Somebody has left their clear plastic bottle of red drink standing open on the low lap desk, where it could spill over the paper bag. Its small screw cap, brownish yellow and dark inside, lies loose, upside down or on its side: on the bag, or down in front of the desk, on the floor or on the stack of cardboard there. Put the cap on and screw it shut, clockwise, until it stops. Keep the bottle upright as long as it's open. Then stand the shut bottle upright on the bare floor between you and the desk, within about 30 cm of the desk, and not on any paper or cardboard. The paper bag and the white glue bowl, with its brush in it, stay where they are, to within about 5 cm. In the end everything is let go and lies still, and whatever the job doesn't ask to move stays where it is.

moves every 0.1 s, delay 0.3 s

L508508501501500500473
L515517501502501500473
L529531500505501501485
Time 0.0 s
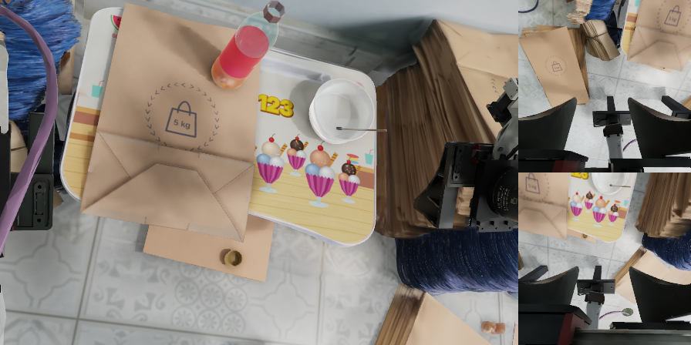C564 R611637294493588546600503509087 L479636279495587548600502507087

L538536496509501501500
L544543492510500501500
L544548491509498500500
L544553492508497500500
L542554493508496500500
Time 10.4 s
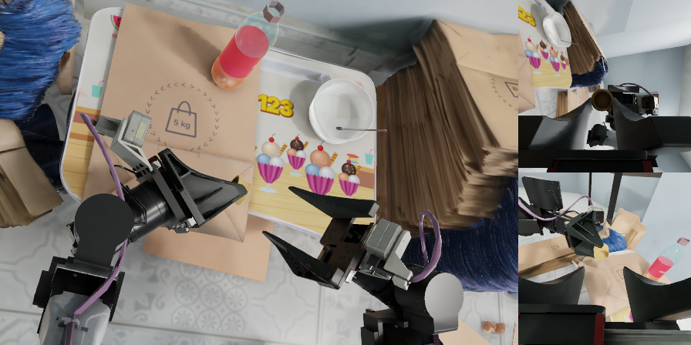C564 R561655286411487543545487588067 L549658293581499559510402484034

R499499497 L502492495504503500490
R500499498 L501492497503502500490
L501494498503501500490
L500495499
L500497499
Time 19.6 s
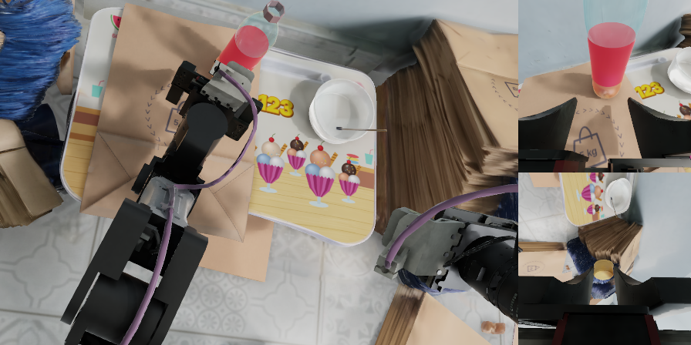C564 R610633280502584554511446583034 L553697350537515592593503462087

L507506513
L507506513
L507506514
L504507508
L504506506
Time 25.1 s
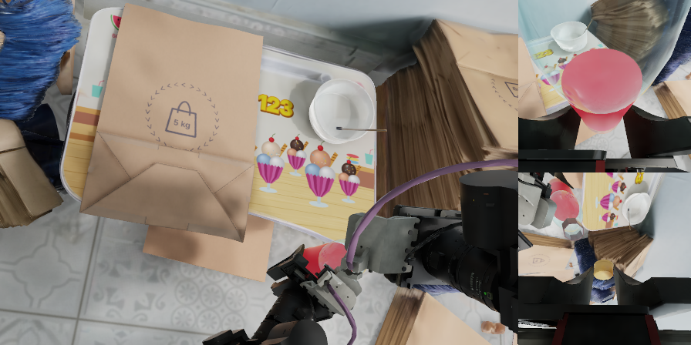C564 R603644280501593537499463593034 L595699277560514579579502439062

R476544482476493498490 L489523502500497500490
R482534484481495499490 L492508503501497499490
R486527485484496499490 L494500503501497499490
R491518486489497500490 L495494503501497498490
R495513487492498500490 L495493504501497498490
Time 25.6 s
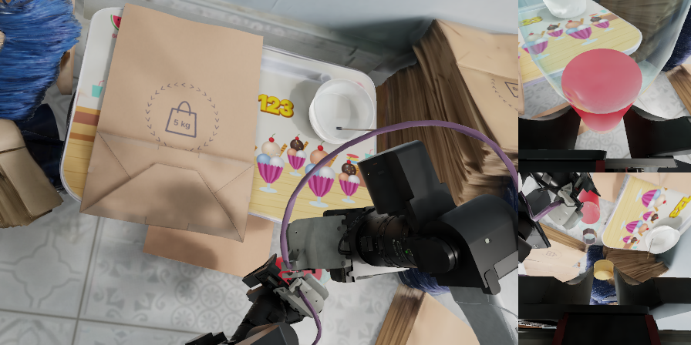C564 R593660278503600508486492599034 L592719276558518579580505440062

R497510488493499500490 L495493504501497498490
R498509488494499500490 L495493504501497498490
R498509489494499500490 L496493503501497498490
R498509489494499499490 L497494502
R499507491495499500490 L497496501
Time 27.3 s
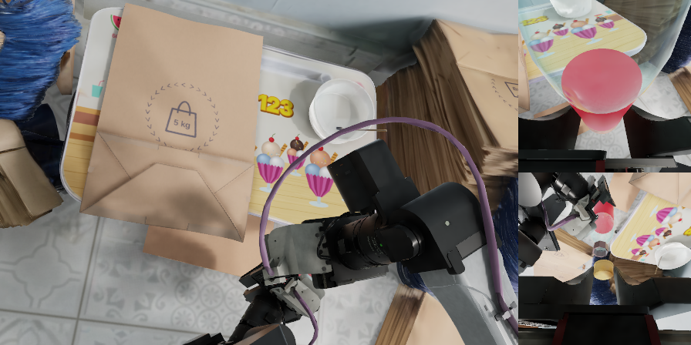C564 R590665274502600497483503599034 L590718277556517581582504442062

R497505497
R495509496
R494510496502500500490
R495510498503501500490
R497507500504501501490
R500503501503501501490
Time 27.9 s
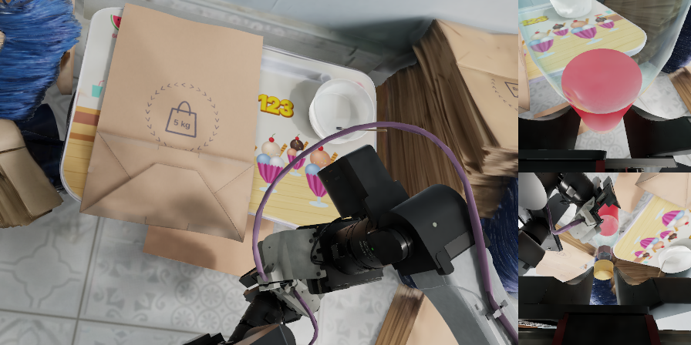C564 R590668272504600494482507598034 L590718277556517581582504442062

R503504501
R502505501
R502505501
R502504501
R502503502
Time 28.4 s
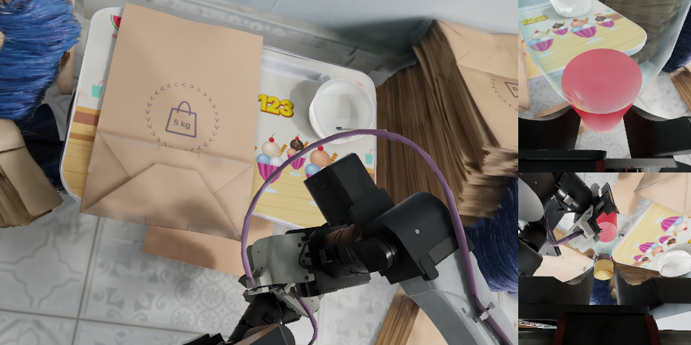C564 R588672272503600496482505598034 L590718277556517581581504442062

R502502502503501500490
R502502501503501500490
R503501501
R503500501
R503500501
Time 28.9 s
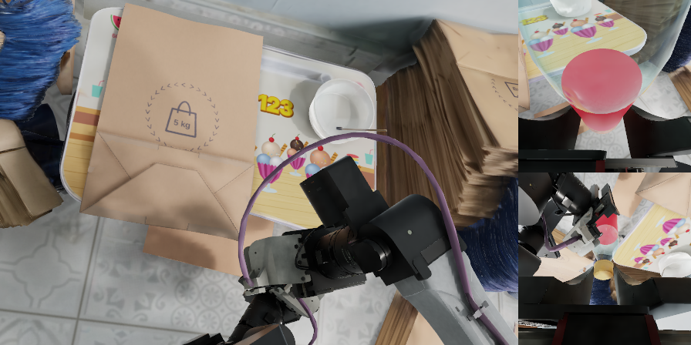C564 R588674272503600496482505598034 L590718277556517581581504442062

R503500501
R503500501
R503500501
R502500501
R502500501
hold
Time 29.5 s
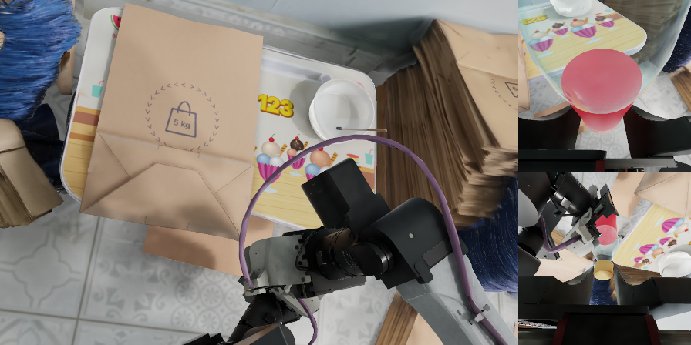C564 R588674272502600497483503598034 L590718277556517581581504442062

hold
R501500501500502500490
R501501501500504500490
R501502501500512500490
R500503501500519500490
R500505502499525500490
R500506502499528500490
R500506503498530500490
R500505502498531500490
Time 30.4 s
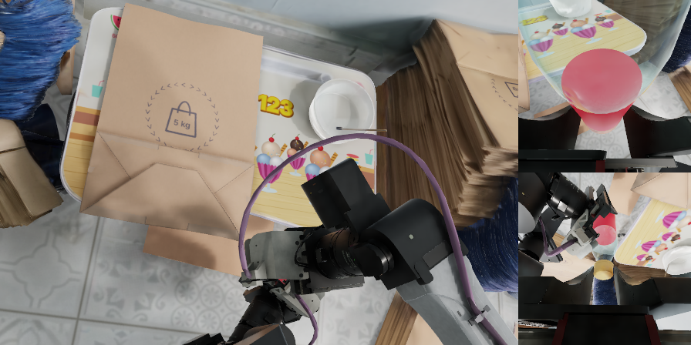C564 R587675272502600499493501600034 L590718277556517581581504442062

R499504503498531500490 L500499502
R498502504499531500490 L499498502
R498502504498531501490 L499498503
R498502504498532501490 L499498502
R498502504498532501490 L499498502
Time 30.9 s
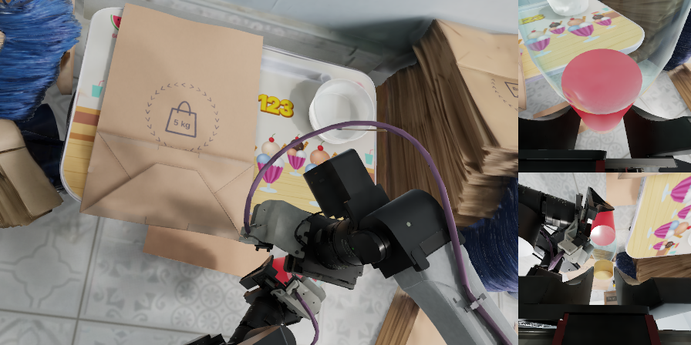C564 R587676272502600499528501596034 L591719276557518580581505441062

R498503504498531501490 L499499502
R498503504498531501490 L499499502
R498504504498531501490 L499499502
R498504503498531501490 L499499502
R498504503498531501490 L499499502
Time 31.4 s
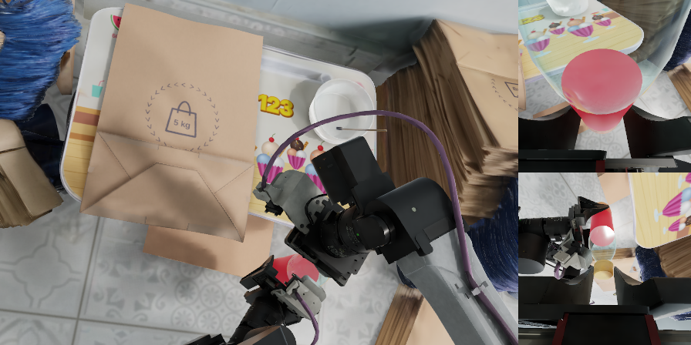C564 R587676274501600499561500579034 L591719276557518580581505441062

R498504502497532501490 L499499502
R498504502497532501490 L499499502
R498503502497533501490 L499499502
R497502503497534501490 L499499502
R497502503497534501490 L499500502
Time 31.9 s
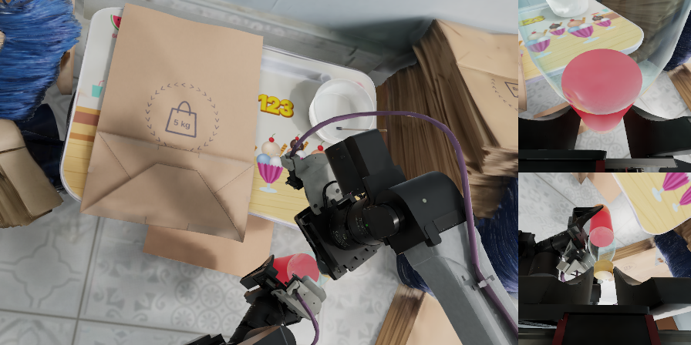C564 R587676275499600500584500554034 L591719276558518580580505441062

R497502502497534501490 L499500502
R497502501497534501490 L499500502
R497502501497534501490
R497503501497534501490
R500500500500500500490
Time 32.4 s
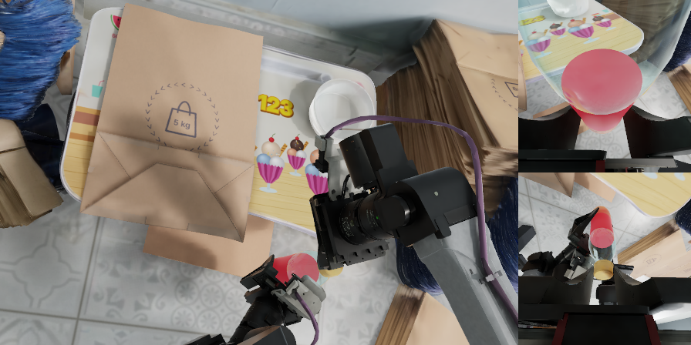C564 R587675277498600501598501520034 L591718276557517580581504441062

R500500500500500500490
hold
hold
hold
R502499499500507500490
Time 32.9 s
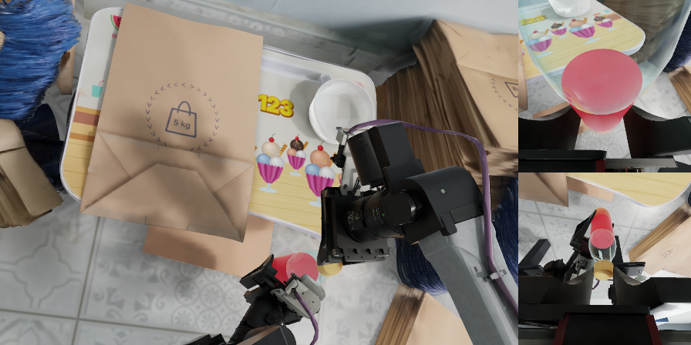C564 R587675278498600502600502502034 L591718276557517581581504442062

R502497499500515500490
R502494499500519501490
R501492499499523501490
R500492499500521501490
R499489500500517501490 L497501500
R498486500501514502490 L496501501
R497485501501513502490 L495502501
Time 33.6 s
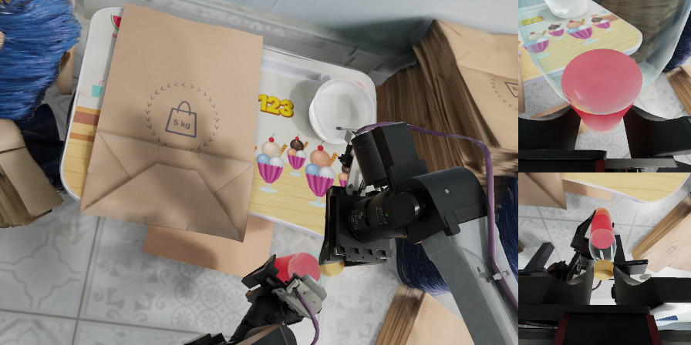C564 R588675278499600502600501494034 L592718276559517579580503440062

R497487501501512502490 L494504501
R497489502501512502490 L494505500
R497490502501511502490 L494506500
R497490502501511502490 L494506500
R497490502501511502490 L494506500
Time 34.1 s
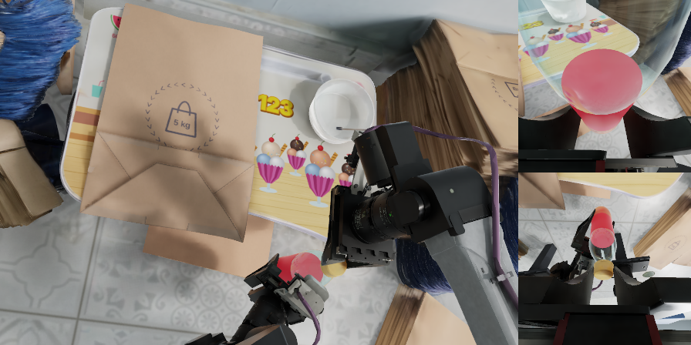C564 R588674278500600502600500490034 L593717276559515579580503440062

R497492502501510502490 L494507500
R497494503501509502490 L494509499
R500500500500500500490 L494511499498499503490
R500500500500500500490 L495512499498500503490
L496512498498501503490
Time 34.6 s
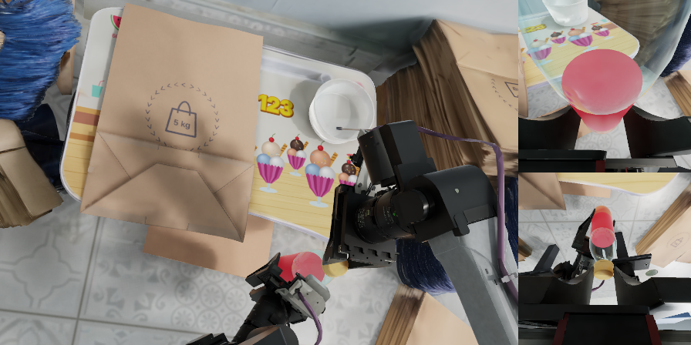C564 R588672278500600502599501486034 L593715277558514580581503441062

L496512498498501503490
L498506498499501501526
L501500500500500500526
R501501499500497500490 L497496492497501502522
R500501499500493500490 L501492478496507504500
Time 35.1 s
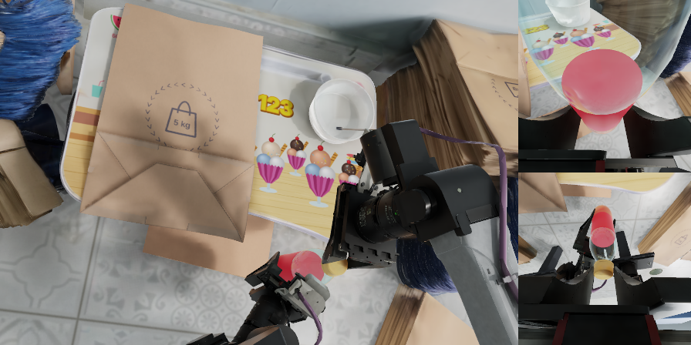C564 R588672278499600502598501482034 L592715277557513581582503442063

R500501497499492500490 L495485464493509507500
R502501497499492499490 L492478455491511507500
R501512497500490497490 L484470455490510505500
R501524499501488495490 L477464461490508502500
R496543492499486494490 L466462473491505500500
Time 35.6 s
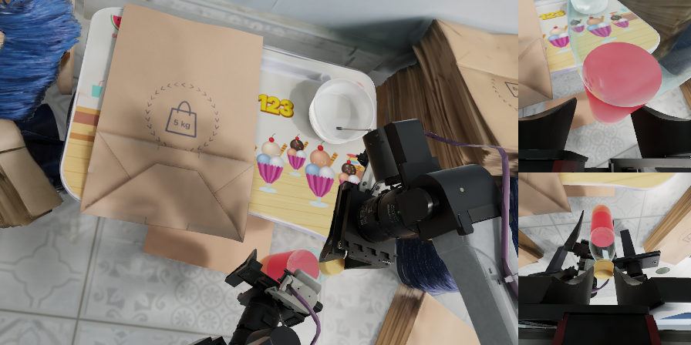C564 R586671278495600500597505478034 L584714275547525585587504451087

R487554486497484497490 L463461481491504498500
R479559484497484501490 L462466486491505497500
R478559481496484502490 L464469487491506497500
R479559481495487502490 L467473486490507497500
R480560481494489502490 L469475485489509497500
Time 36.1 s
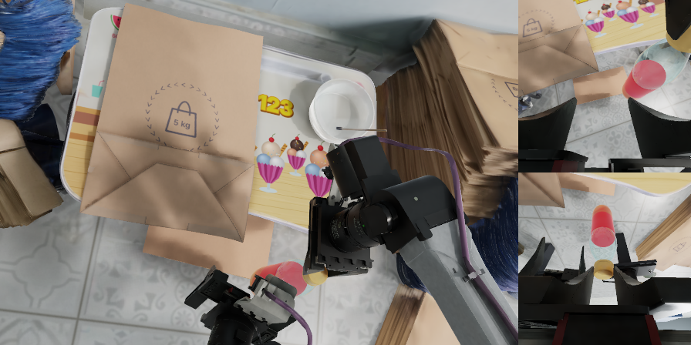C564 R584685275500600499600500494034 L561701268534540585591508460087

R484555482494493502490 L469474487489510497500
R488548483495495502490 L470470489489510496500
R491535485495498502490 L473463492490511495500
R492527487496499502490 L475458494491513495500
R493517490496500502490 L482462494492516495500
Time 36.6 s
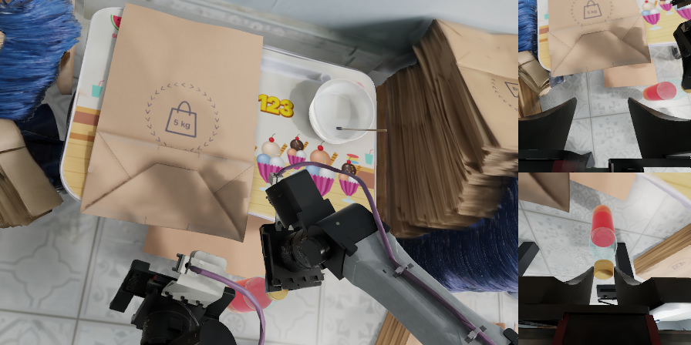C564 R578707270500600498599500511034 L531691268514552584597509478087

R494512492497501503490 L490466495494519495500
R494509493497501503490 L505473495496522495500
R494508493497501503490 L514478497498524495500
R494507493497501503490 L525483498500525495500
R494507493497501503490 L530486499502524495500
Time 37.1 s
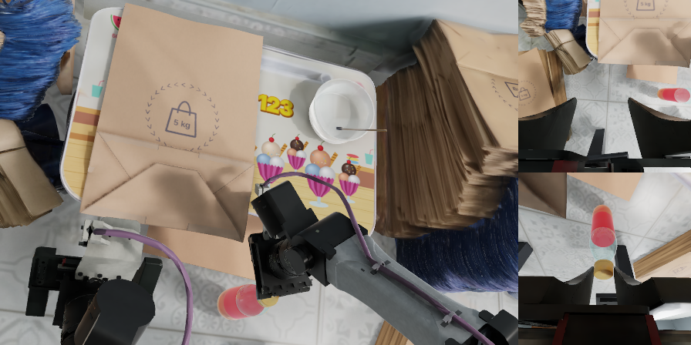C564 R577714268501600497599499514034 L506679267499564577600507495087

R495506493497501502490 L533488500502523495500
R496504495498501502490 L531489500502522494500
R497502498 L531489500502521494500
L531489500502520494500
L528491499502518495500
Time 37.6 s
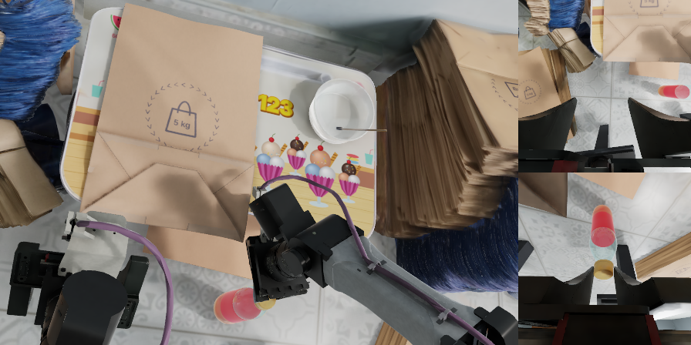C564 R576715267500600495599501514034 L503677266501566575599507492087

L524495498501515495500
L520497498500512495500
L516497499500509495500
L513498499500507495500
L509499499500504496500
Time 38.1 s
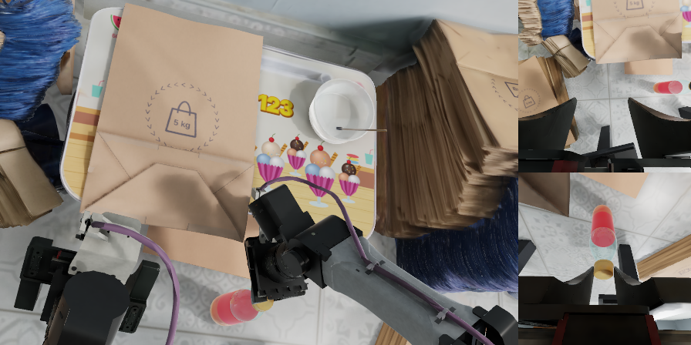C564 R575716266498600494599502513034 L506675267510565576598507482087

L506500499500502498500
L502500500
hold
hold
hold
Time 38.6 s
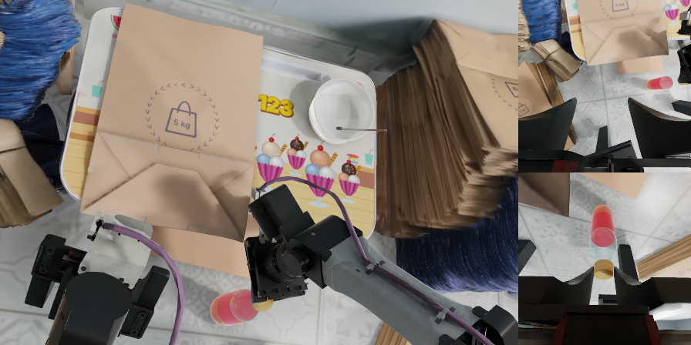C564 R575716266498600495599502513034 L510674266518564575597503474087

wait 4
R500503500
R500506500
R501507500
R501508499
R501508499
R501508499
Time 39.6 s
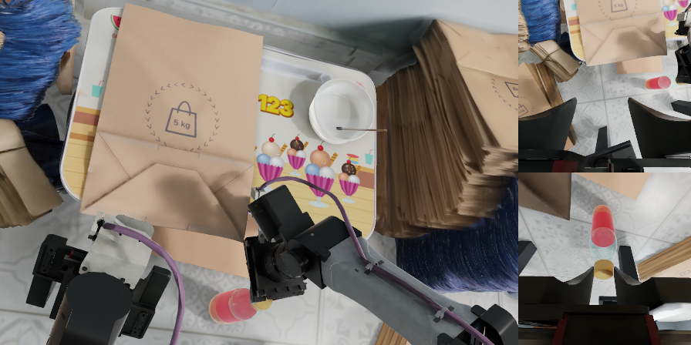C564 R575717267498600495599503513034 L510674266518564575597502474087

R501508499
R501508499
R501508499
R501510499
R500500500500500500490
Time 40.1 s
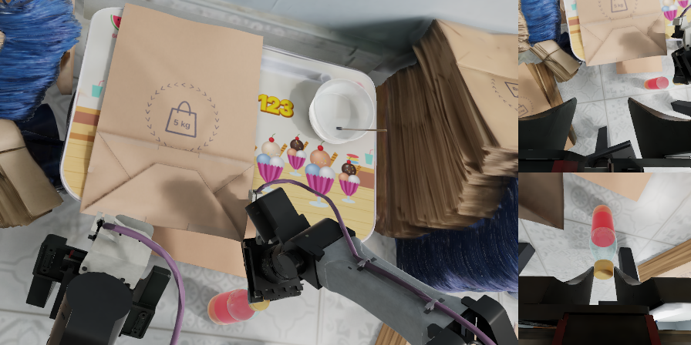C564 R575720267498600495599503513034 L510674266518564575597502474087

hold
R500499500
hold
R500498500
R500497500
R500496500
R500495501
R499495501
R499495502501500501529
R499495502501500501529
R499495502501500501525
R499495502
R499495502
R498496503
R498497503
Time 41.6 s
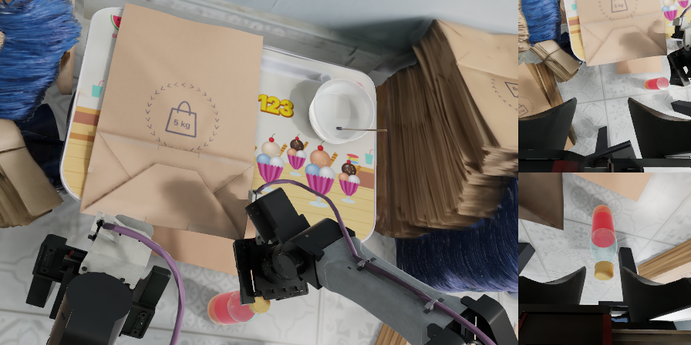C564 R575720266498600495599503513062 L510674266518564575597502474087

R499489502
R499481502
R496468505
R494459509503500502500
R494459509503500502500
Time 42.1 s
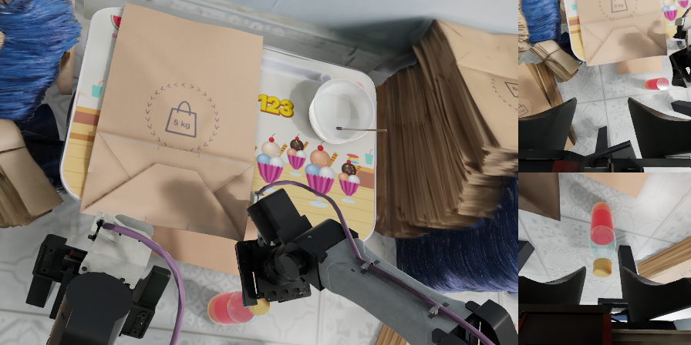C564 R576718265499600494599502513062 L510674266518564575597502474087

R494463509504500502500
R495474507503500502500
R496481506
R497489506
R497494505
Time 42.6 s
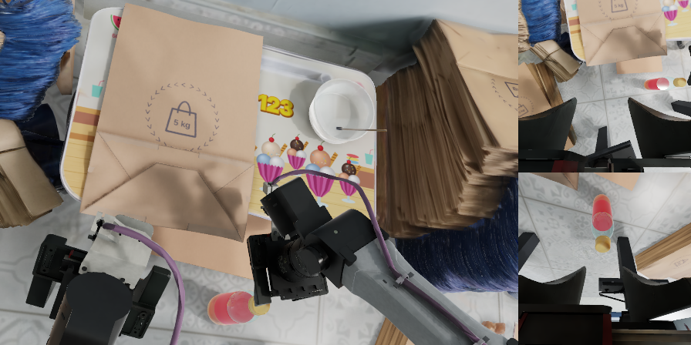C564 R576703265498600494599502513062 L510674266518564575597502474087

R497496505
R497497504
R497497505
R497497505
R497498504
R499499502
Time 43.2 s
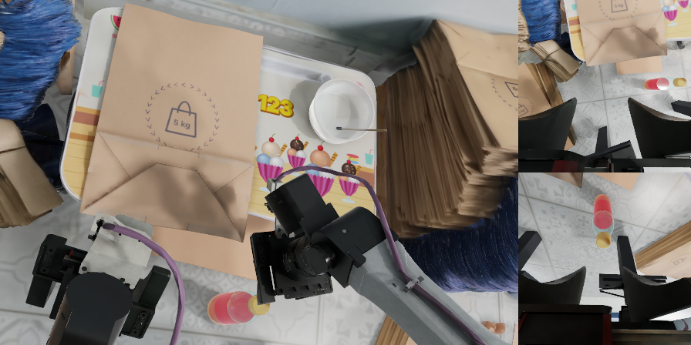C564 R576699266498600495599503513062 L510674266518564575597502474087

hold
hold
hold
hold
hold
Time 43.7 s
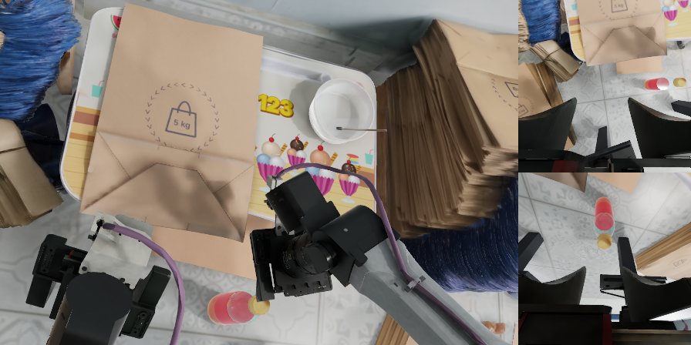C564 R575699267497600496599503513062 L510674266518564575597502474087

hold
hold
hold
hold
hold
